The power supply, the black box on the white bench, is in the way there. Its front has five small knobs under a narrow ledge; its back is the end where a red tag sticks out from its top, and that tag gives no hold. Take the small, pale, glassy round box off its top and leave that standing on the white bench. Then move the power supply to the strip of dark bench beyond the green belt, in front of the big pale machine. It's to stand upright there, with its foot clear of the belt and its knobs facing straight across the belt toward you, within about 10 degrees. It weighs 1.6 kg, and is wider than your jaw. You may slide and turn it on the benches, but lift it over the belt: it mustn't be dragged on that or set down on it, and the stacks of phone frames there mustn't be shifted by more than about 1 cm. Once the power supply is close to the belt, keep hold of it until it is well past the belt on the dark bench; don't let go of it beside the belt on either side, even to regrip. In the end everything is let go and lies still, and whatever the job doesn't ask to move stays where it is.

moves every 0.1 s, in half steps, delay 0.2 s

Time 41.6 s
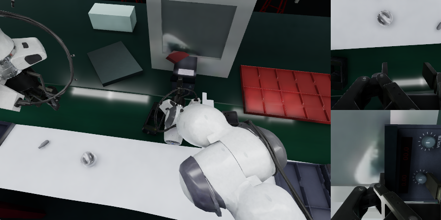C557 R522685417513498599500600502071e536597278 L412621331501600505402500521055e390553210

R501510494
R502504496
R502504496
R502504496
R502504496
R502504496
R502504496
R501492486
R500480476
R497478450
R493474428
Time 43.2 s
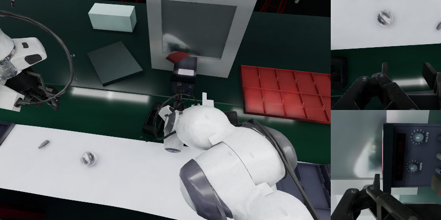C557 R520683404511503599500600497077e536586272 L412621331501600505402500521055e390553210

R508370437506506499500
R514410456504506498500
R513444473504508496500
R511468487504508496500
R506478495504506496500
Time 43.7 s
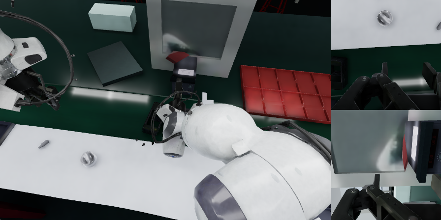C557 R519665395511502599498600498077e539571262 L412621331501600505402500521055e390553210

R502480500504506496500
R502476502506506495500
R500476502506506495500
R500478504504504498500
R500484504
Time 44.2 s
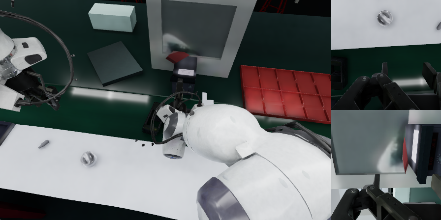C557 R520664394513501599499600499077e540570261 L412621331501600505402500521055e390553210

R502490504
R504496504
hold
R500504502
R498506500
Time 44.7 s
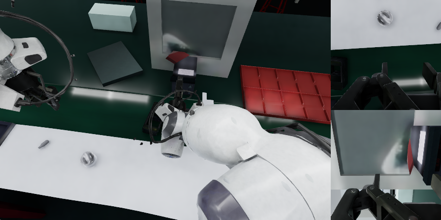C557 R520661394514500599500600500077e540569260 L412621331501600505402500521055e390553210

R498506500
R498506500
R498506500
R500506500
R500506500
R500506500
R500506500
R500506500
R500504502
R500504502
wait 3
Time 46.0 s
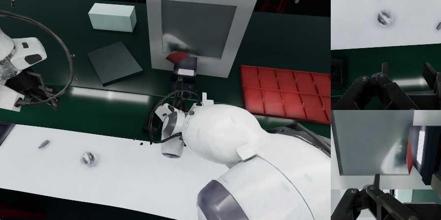C557 R520662394514501599500600499077e540569260 L412621331501600505402500521055e390553210

hold
hold
hold
hold
hold
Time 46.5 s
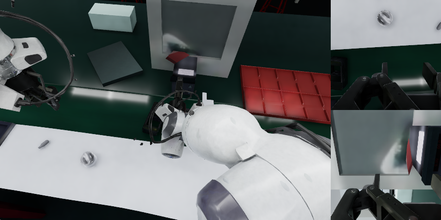C557 R520662394514501599500600499077e540569260 L412621331501600505402500521055e390553210

done
